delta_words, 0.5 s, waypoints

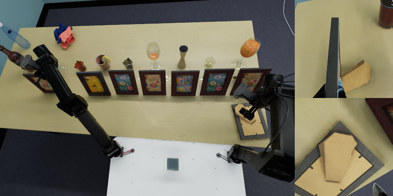R 382 822 227, -3 100 8, 70 -4 71, 82. L -722 765 437, -81 58 -5, 8 20 98, 13. Camera 943, -12 93 33, 99 13 0

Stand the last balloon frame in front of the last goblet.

R right 18 down 8 near 9 tipnear 3 cw 2 open 1 L left 1 down 10 near 9 tipnear 3 ccw 1 close 13
